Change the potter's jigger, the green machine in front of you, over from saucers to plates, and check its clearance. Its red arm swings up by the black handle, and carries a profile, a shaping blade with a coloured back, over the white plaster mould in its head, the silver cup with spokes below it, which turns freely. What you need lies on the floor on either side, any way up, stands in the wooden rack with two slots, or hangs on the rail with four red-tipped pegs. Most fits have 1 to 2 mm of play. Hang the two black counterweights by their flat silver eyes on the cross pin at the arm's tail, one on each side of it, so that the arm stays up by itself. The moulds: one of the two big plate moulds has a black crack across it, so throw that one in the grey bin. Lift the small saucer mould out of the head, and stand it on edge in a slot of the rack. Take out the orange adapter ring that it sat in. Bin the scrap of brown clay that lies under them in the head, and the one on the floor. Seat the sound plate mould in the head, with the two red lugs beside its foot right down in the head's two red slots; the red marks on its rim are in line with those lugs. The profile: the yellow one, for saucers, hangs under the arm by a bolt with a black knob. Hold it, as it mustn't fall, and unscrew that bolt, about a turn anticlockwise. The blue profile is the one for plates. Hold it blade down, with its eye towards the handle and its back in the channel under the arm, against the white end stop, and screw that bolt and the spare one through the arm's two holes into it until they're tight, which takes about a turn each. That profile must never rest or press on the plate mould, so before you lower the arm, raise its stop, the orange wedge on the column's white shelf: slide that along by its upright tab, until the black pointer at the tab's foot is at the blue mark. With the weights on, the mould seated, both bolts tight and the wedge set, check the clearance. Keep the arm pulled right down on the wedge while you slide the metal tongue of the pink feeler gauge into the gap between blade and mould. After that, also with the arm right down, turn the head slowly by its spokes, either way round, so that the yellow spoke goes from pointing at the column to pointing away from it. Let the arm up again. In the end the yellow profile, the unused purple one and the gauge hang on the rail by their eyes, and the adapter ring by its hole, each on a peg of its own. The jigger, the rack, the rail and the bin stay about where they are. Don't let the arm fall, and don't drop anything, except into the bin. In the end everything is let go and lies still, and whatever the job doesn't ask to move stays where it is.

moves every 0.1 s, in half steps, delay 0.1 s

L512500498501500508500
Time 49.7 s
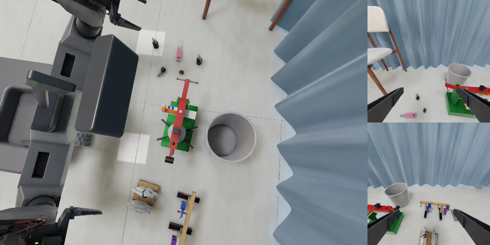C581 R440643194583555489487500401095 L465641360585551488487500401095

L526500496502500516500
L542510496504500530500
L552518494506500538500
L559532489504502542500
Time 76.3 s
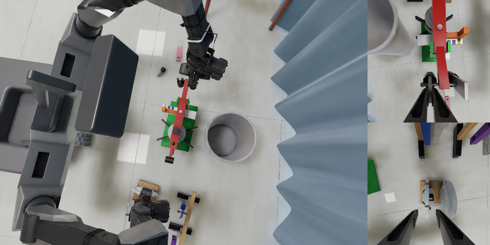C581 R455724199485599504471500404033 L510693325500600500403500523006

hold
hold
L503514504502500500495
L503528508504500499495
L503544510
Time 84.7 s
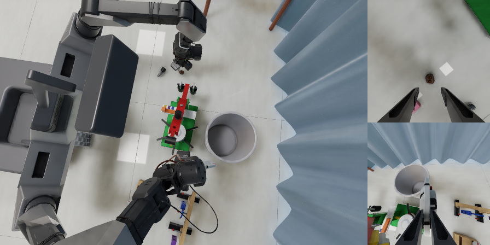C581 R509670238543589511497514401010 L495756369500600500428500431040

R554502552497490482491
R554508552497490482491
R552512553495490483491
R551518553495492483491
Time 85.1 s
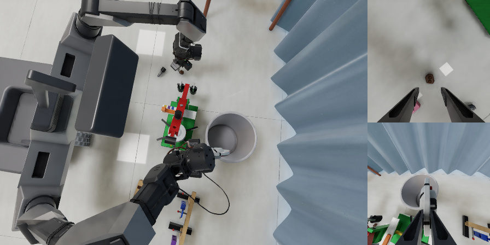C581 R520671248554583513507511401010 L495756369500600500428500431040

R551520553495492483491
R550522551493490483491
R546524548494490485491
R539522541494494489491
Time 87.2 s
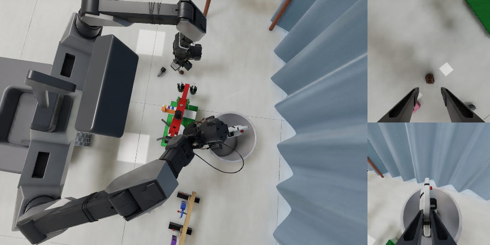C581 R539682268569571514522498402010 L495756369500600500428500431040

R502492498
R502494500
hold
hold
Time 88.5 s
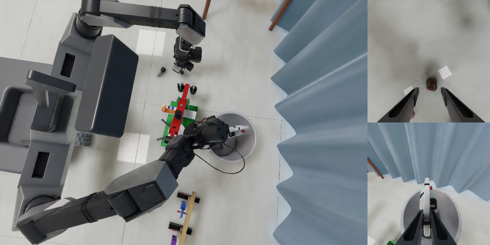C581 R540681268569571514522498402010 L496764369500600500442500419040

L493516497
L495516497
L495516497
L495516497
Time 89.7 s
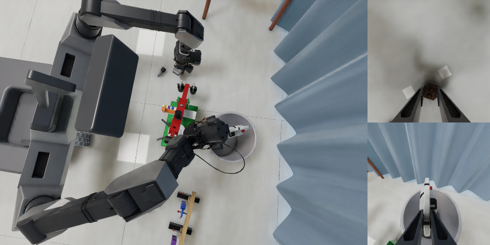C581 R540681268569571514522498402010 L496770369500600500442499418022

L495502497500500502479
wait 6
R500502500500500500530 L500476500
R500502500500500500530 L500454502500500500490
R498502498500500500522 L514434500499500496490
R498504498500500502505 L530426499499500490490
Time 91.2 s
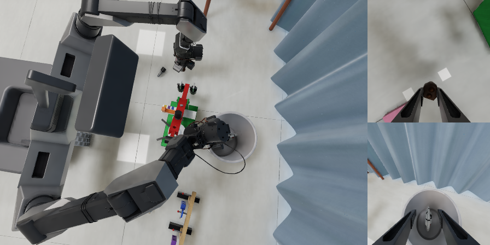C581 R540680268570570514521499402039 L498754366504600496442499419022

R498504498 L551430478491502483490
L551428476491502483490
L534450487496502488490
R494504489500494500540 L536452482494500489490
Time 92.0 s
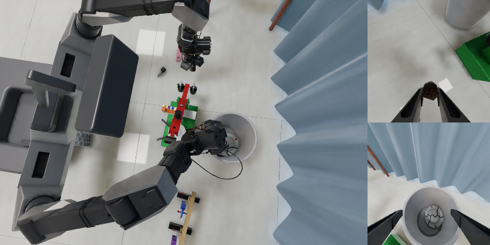C581 R537682265568570520529500404089 L512733356518597486440500420022

R479502455503482495500 L536448468492500487490
R474510437502482498500 L543436461490500485490
R485502454500490498500 L533454477492500489490
R484502458499490496500 L532456473492502489490
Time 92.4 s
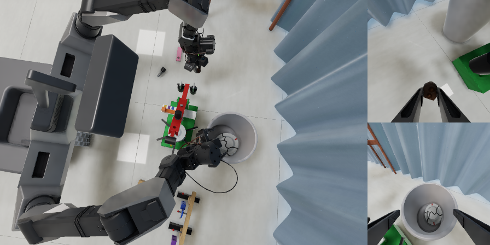C581 R533684258566569530540501408094 L517725350525595481440499420022

R474504463503480493500 L535454464492500487490
R467514452501480496500 L543442451489500483490
R480510461500490498500 L533456467492502489490
R477512471500488498500 L533460467492502489490
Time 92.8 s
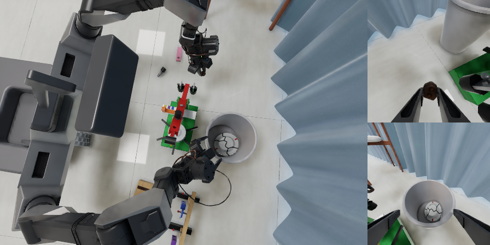C581 R527687251563567539552501415094 L523717342531592474439498421022

R468514477503480493500 L536458456492500485490
R459524470501480494500 L538450444489500483490
R456532474501480496500 L539452437489502483490
R454536487503478495500 L539456439489500483490
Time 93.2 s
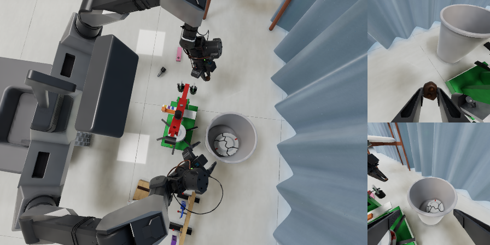C581 R521689249559563550564501423094 L527712334536588469439497421022

R450540491501478496500 L537460438489500483490
R463536494500488500500 L525472462494500489490
R462538504502488500500 L524476458493500491490
R455538513503480495500 L528476447492500489490
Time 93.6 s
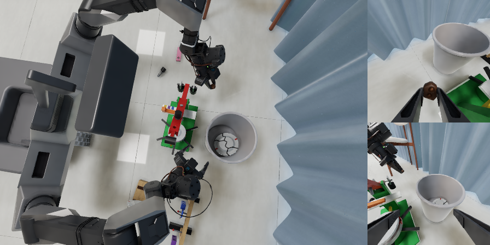C581 R514694248555560558573499432094 L532707323542583464439497421022

R442552515504478497500 L530476433490502485490
R439556521504480499500 L524482430490502487490
R437556528504480499500 L522488432490500489490
R436554534504478497500 L523486428490500487490
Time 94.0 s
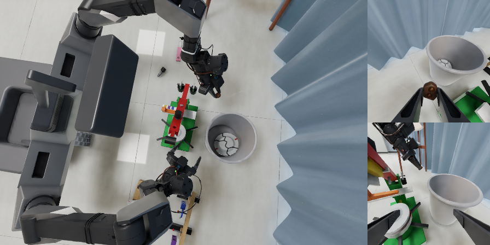C581 R505702252548556568582497443094 L537703310549577458438497422022

R457538523502486500500 L516490457495500491490
R459534524505488503500 L513496455495500493490
R456532531506486499500 L520496446493500491490
R450538534506484499500 L521494428490502489490
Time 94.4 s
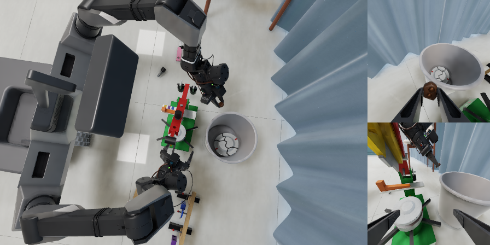C581 R497708257542553574588497452094 L540701299553572454437497422022

R459532524502488502500 L512498456495500495490
R472524516502492502500 L512502462497500494490
R480514517504494499500 L516504461497498494490
R484512517502494498500 L514504457495500495490
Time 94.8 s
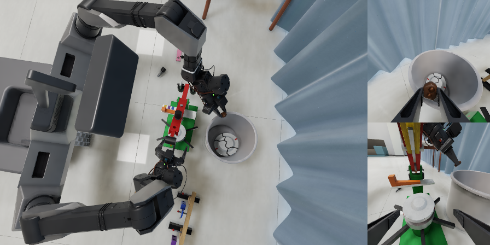C581 R491713261537551578591498458094 L542701288556567451437496423022

R482514515502494500500 L508504462
R488508512 L509504476
R495504507 L509502482499500496490
R499502504 L510502486
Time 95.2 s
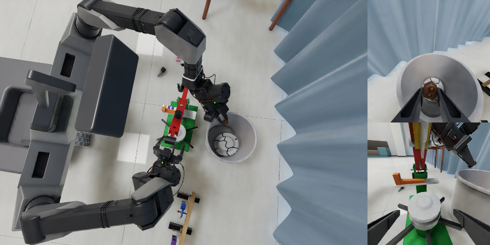C581 R488715263534551579592499461094 L543702280557565449436496423022

L510504488
L511500490
L509500491499500496490
L509500491
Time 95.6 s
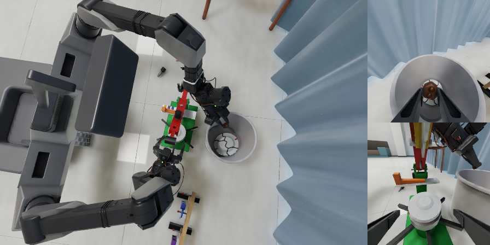C581 R488715263535550579592499461094 L544703278557564449436496423022

L507502493
L508498497
L506498501
L507498505
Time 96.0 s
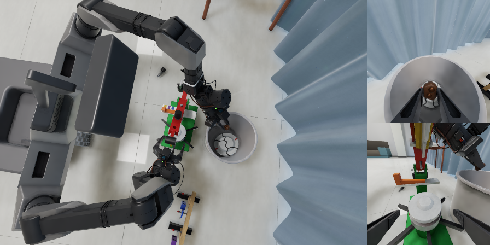C581 R488715263534550579592499461094 L545703276558563448436496423022

L505498505
L507496505
L507496505
L505498505
L505498503
hold
R503514518502498500500
R505526532502496502500
R499530533
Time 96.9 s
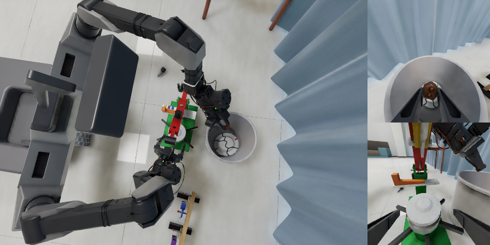C581 R489716265535549580592498461094 L545703276558563448436496423022

R498526527
R501520522
R505516519
R504514516
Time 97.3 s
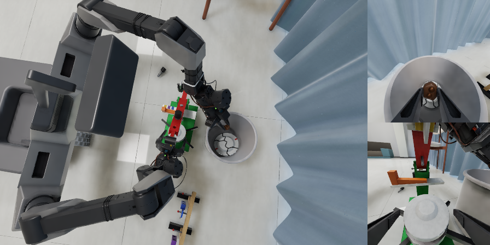C581 R490720270533548581593498463094 L545703276558563448436496423022

R502512512
R500512510
R502512512
R502512512
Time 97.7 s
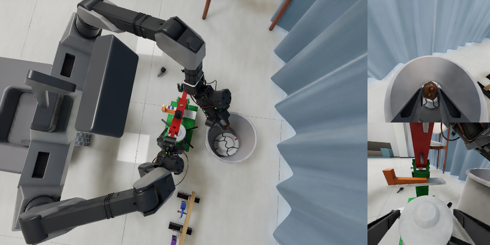C581 R491721273533548581593498463094 L545703276558563449436496423022

R501508508
R498506502501502504460
R498504498499502504460
R498504498498500502460
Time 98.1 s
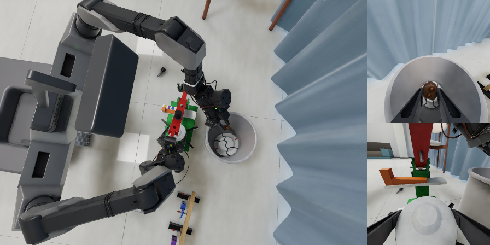C581 R492722275533548581593499463084 L545703276558563449436496423022

R498504498498500502460
R498504498498502502460
R498504498
R500502498
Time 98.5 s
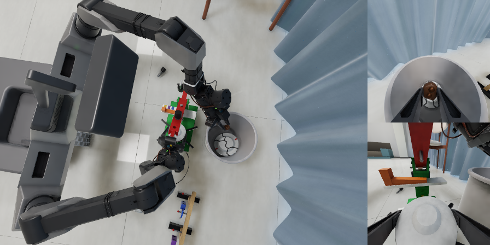C581 R492722275533548581593499463084 L545703276558563449436496423022

R500502498
hold
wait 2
R499478496 L500500500500500500530
R499454496 L500500500500500500530
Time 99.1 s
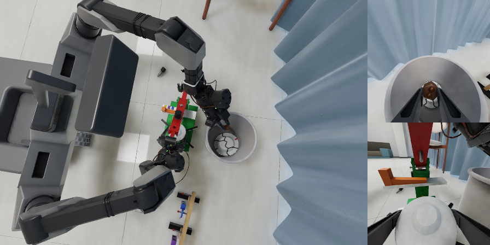C581 R492722275533549580593499462084 L545703276558563449436496423025

R490452471494498503490 L498500500500500500523
R483460444486498502490 L500500500500500500505
R494470450488500498490
R498474446488502500490
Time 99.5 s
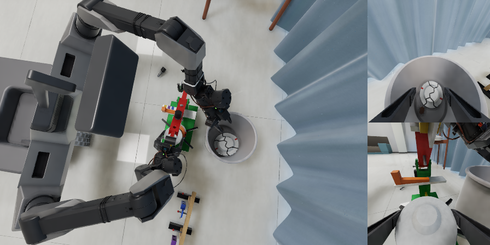C581 R487717267531557576592500462084 L545703276558563449436496423051

R486478437482500501490
R481480428480500503490
R493478455490500500490
R493482455488502500490
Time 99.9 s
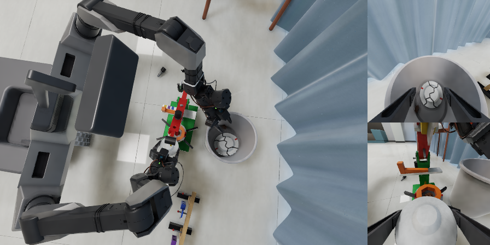C581 R483716257529567568592499462084 L545703276558563449436496423051

R483486444482500501490
R476486433478500503490
R492484459488500500490
R490486459488500502490 L488494516502500500460
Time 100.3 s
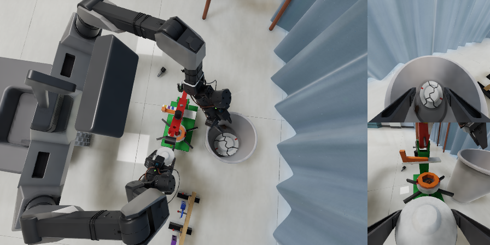C581 R479716246527577558592497462084 L545703276558563449436497423051

R479490444480498503490 L478490532506500499460
R477492441479500505490 L479486536506498501464
R482492446480500503490 L474476542506498501483
R480496446478498503490 L465468550508498501500
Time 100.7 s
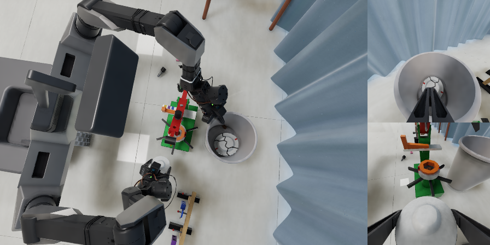C581 R473716234522587545593495463084 L540702282557566452436499423000

R478498449479500505490 L461468552510498500500
R481500454479500505490 L461464552508496501500
R481504456479498505490 L459464553507496503500
R482506458481498507490 L460464555507496503500
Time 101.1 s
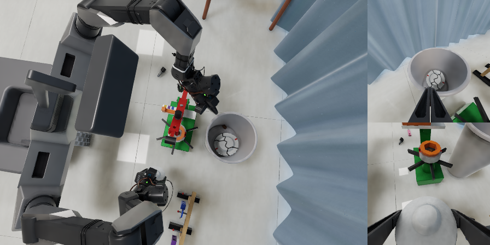C581 R468718225518594530593494463084 L532698292557570457437503422000

R482512460479498507490 L457464551507494503500
R484516462479498505490 L450464546505492505500
R485518468481498507490 L449466540503492506500
R481524470479500509490 L445468535503488508500
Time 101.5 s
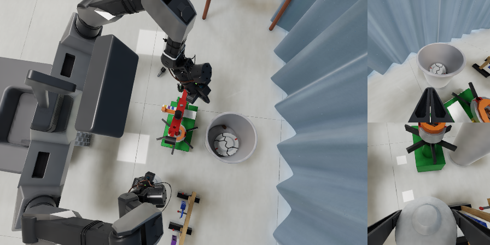C581 R464720216512598514593493465084 L523693302556574463440506420000

R482526474479500509490 L435474528501486510500
R485526480481498507490 L435476522500486510500
R485530482481498507490 L431486512500484510500
R486534486479498509490 L427492501500484512500
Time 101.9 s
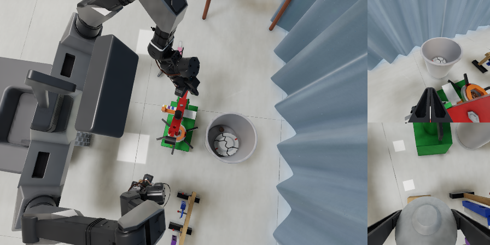C581 R460725209506600496594493466084 L511689309554579472448505414000

R486536486481498509490 L422498494498486514500
R486538490481498509490 L426506489498486514500
R484538490481498509490 L425514483500486514500
R485540494481498511490 L424520479500486516500
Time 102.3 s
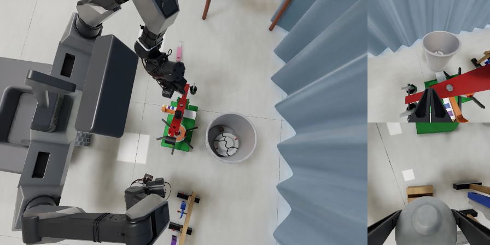C581 R457731205499598479594494467084 L498689308551584479459501409000

R490528500489498508490 L447516484500494512500
R490530500491498505490 L449520481502494512500
R485536494483498509490 L440524477502486512500
R483542494481498511490 L429528470502490514500
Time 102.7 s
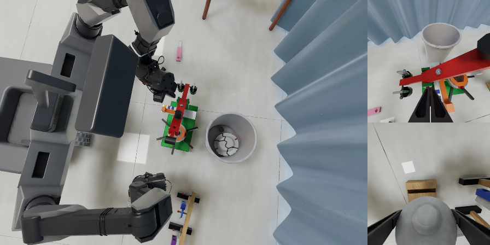C581 R454737202494594467595495468084 L487692306546587484468499405000

R484540500486496512490 L435528473504492514500
R488532502489496510490 L446524478504494512500
R490526503493498507490 L455520481503496510500
R492520503495498505490 L464518487503496508500
